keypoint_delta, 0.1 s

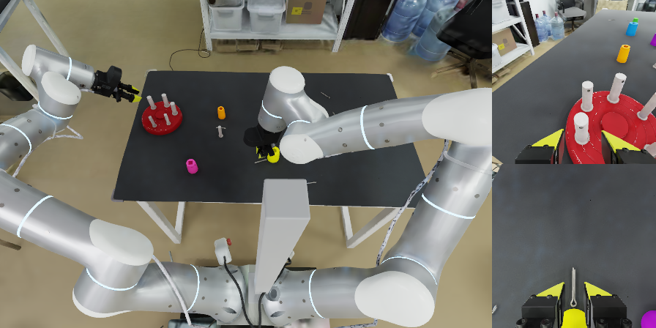R 48 911 573, -17 98 -5, -31 0 95, 18. L -463 855 825, 66 71 25, 36 0 -93, 35. Camera 969, -1 87 50, 100 1 0

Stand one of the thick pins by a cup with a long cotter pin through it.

R500508499501501495499501504 L500500500501500496498500504
